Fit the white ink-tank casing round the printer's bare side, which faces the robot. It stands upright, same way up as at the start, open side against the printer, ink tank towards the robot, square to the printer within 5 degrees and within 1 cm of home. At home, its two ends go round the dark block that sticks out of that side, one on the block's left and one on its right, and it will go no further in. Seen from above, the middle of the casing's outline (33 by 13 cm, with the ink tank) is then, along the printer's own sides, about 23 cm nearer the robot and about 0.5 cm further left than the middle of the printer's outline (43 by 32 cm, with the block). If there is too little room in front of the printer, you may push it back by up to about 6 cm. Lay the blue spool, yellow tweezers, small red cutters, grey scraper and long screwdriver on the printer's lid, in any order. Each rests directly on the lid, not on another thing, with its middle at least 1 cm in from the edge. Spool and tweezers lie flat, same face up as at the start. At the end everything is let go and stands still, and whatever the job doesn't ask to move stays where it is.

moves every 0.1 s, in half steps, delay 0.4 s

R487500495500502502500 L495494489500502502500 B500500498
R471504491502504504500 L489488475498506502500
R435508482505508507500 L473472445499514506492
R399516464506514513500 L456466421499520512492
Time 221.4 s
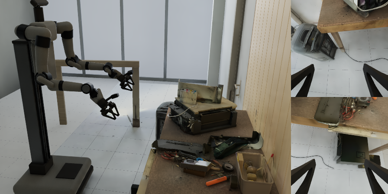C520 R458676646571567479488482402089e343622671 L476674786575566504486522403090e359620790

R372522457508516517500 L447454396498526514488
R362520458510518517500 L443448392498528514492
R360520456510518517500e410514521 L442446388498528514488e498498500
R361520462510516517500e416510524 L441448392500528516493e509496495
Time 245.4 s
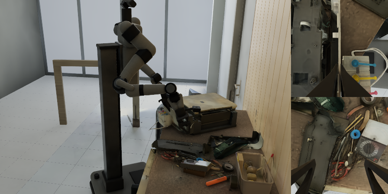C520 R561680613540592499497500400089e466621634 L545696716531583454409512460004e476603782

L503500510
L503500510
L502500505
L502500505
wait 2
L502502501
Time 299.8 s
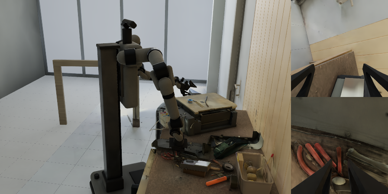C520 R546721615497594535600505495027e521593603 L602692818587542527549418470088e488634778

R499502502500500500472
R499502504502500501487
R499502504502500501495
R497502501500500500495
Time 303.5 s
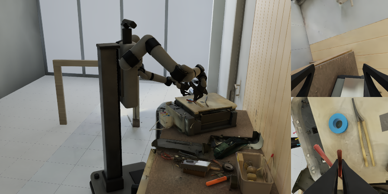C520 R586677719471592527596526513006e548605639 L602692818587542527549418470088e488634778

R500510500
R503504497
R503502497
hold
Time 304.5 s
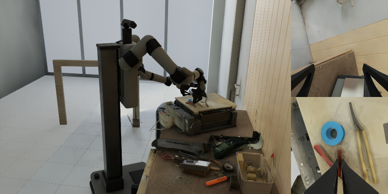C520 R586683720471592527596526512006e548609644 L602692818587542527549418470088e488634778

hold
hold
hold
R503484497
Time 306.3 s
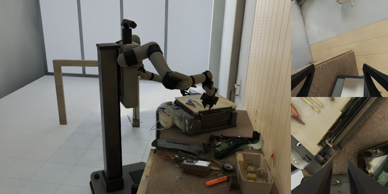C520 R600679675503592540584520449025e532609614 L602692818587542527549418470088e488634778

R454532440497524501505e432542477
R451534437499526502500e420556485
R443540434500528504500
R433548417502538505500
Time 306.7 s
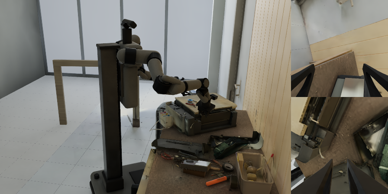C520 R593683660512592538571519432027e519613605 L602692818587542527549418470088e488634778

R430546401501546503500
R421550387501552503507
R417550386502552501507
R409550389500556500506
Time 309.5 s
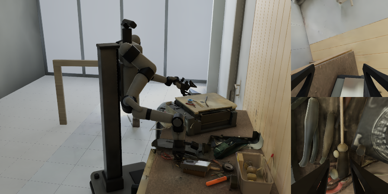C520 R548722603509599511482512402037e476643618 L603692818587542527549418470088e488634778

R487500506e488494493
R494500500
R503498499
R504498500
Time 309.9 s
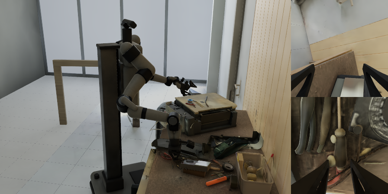C520 R543721604509599512481513403037e471643619 L603692818587542527549418470088e488634778

hold
hold
hold
hold
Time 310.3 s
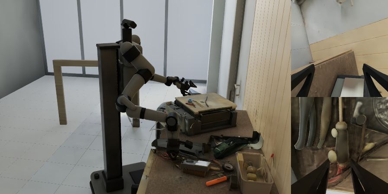C520 R541721604508599511481513403037e470642618 L603692818587542527549418470088e488634778

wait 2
R504502500499500491500
R510502497497502484500
R514502497495504473500
R520504499492506463500
R515506499492506463500
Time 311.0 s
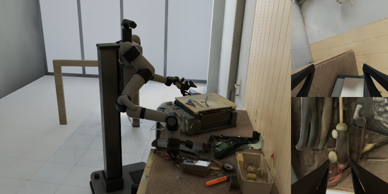C520 R543720603512599510482512402037e468642619 L603692818587542527549418470088e488634778

R511508500494506466500
R511512500496504475500e474522548
R506520502499502487500e492526546
R509522503503502492492
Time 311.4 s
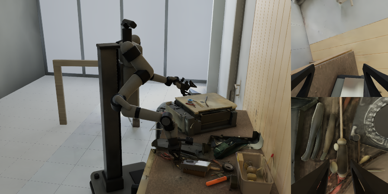C520 R549719602536593503482511402037e462643623 L603692818587542527549418470088e488634778

R514518503503500497492
R505512498
R503506503e506510513
R503504503502498501470e504510512
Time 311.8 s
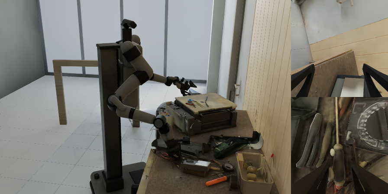C520 R551721601548588500481511402034e457645629 L603692818587542527549418470088e488634778

R502506507503500499470
R500506504502500501481
R499506504502500501481
R501502503500500500481
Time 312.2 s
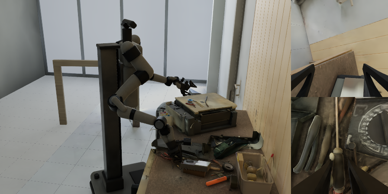C520 R552723601548588501482511402020e458646630 L603692818587542527549418470088e488634778

hold
hold
hold
hold
R502500501500500496490
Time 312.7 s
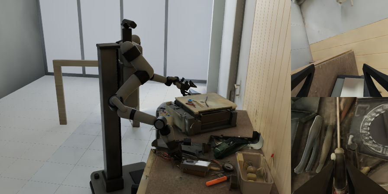C520 R552723601548588501482511402020e458647631 L603692818587542527549418470088e488634778

R504496501499498491490
R503494503499498487490
R501494503497498484490e480510535
R500494504497498484490e482512542
R502494505498498482490
R507490505498496482490
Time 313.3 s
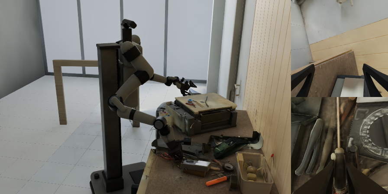C520 R553722601553585500483511402020e457647633 L603692818587542527549418470088e488634778

R500492504497496484490
R500490504496494482490e487510540
R505490508497492480490e491514548
R507488509499494478490
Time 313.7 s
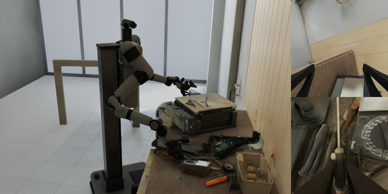C520 R555720602563578500486511402020e454648639 L603692818587542527549418470088e488634778

R513482505498492478490
R512462509499488485490e495506526
R508442512499486491490e493504530
R539410516500480496490
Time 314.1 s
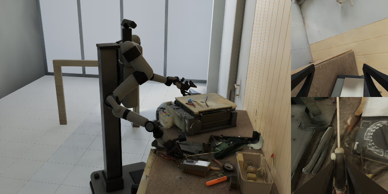C520 R555718603573568502492511401020e452649645 L603692818587542527549418470088e488634778

R568394529501468498490
R599396532497462501490e559510445
R618408539497460503490e588512435
R621422560498460506490
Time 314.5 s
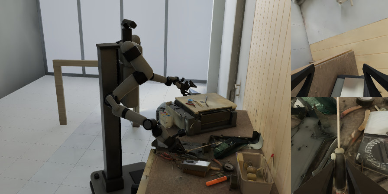C520 R558708606577564510503511401020e453650646 L603692818587542527549418470088e488634778

R613430576495458507490
R597452600495458509490
R584462612493458506490
R575472621493460506490
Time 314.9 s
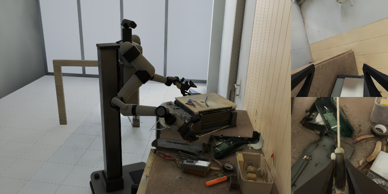C520 R578689613569566529528512405020e465650635 L603692818587542527549418470088e488634778

R572472618493462506490
R570474611492464505490
R566476599492468504490
R557478587493472502490
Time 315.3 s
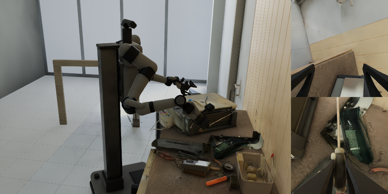C520 R595683636553572545553513416020e484646623 L603692818587542527549418470088e488634778

R554478578493474502490
R553478571493476502490
R552476573493476502490
R554476580494474500490
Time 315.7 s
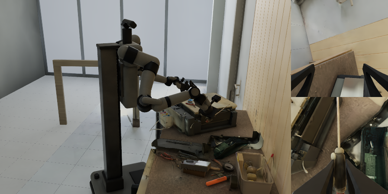C520 R606680659538575554572514431020e504641619 L603692818587542527549418470088e488634778

R555474588494472500490
R553472605494470500490
R550470625494466500490
R536470639494464500490
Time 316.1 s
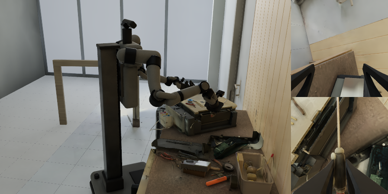C520 R615679675524579556582514445020e522632623 L603692818587542527549418470088e488634778

R527470646494462500490
R516476642496464499490
R510480636496466499490
R504502598497476501490
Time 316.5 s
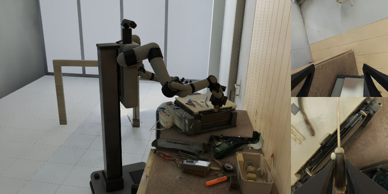C520 R622677697509584554592514463020e539623636 L603692818587542527549418470088e488634778

R500516568500484500490
R498530535500492500490
R497538514
R500528504
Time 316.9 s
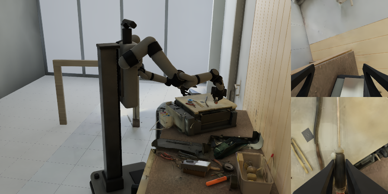C520 R624675722496586551598513485020e549616654 L603692818587542527549418470088e488634778

R500518504
R501510503
R502506501
R502504501
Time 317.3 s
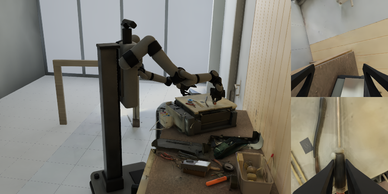C520 R624682726494586550598514489020e550615662 L602692818587542527549418470088e488634778

R502504501
hold
hold
hold
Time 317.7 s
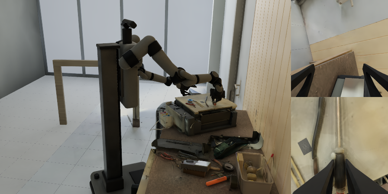C520 R624682727494586550598514489020e550615663 L602692818587542527549418470088e488634778

hold
hold
hold
hold
R500502500500500500514
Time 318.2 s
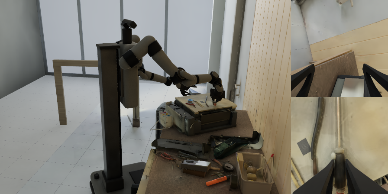C520 R624682727494586550598513489020e550615663 L602692818587542527549418470088e488634778

R500502500500500500511
R500502500500500500509
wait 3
R500488496
R500476494
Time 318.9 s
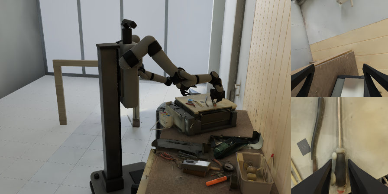C520 R624682727494586551598513489029e550615663 L602692818587542527549418470088e488634778

R495452485
R486438475
R474434471499500502507
R461444466497500501507
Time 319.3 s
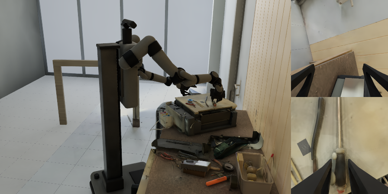C520 R624680727495586551599512488029e550615661 L602692818587542527549418470088e488634778

R447448465499500502511
R439450462499500504508
R444454462497500503510
R450456468497500503506
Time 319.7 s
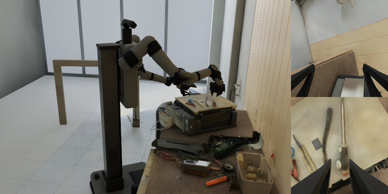C520 R620666723497586551599511488035e549613651 L602692818587542527549418470088e488634778

R462470477499500504505
R475482482
R485496488
R489504494
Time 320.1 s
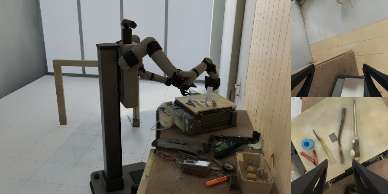C520 R609655718496586550599511489047e547612639 L602692818587542527549418470088e488634778

R492504499
R492502499
R492502499
R492502499
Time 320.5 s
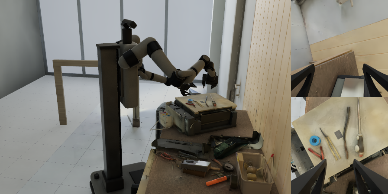C520 R607653716496586550599511488048e546611635 L602692818587542527549418470088e488634778

R496502499
R496502499
R498502499
hold
hold
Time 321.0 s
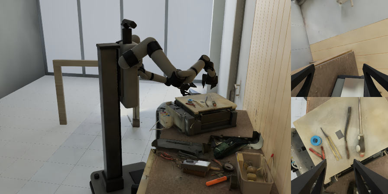C520 R606653716495586550599512488048e546611635 L602692818587542527549418470088e488634778

hold
hold
hold
hold
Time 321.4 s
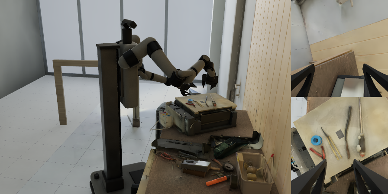C520 R606653716495586550598513488048e546611635 L602692818587542527549418470088e488634778

hold
hold
hold
hold
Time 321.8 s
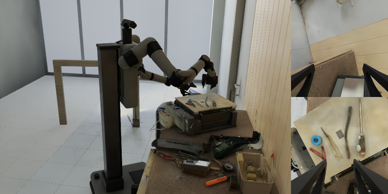C520 R606653716495586550598513488048e546611635 L602692818587542527549418470088e488634778

hold
hold
hold
hold
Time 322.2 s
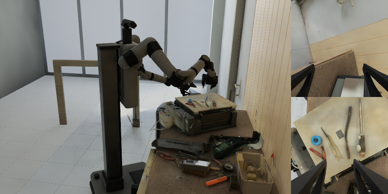C520 R606653716495586550598513488048e546611635 L602692818587542527549418470088e488634778

done
